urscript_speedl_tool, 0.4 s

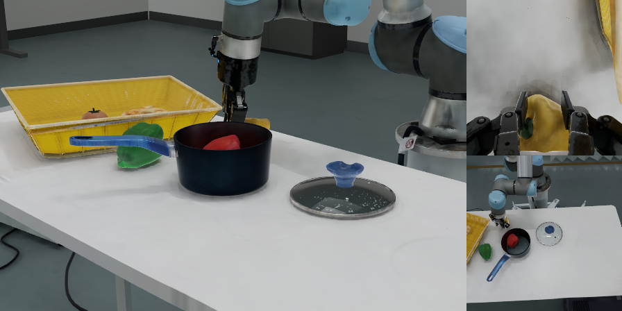R -12 441 1438, -12 97 20, -14 -22 97, 41. Camera 479, 0 32 95, 100 1 0

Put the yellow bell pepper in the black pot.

speedl(in_tool([-0.011, 0.000, -0.001, 0.00, 0.00, 0.00]), a=5)
rq_move(139)
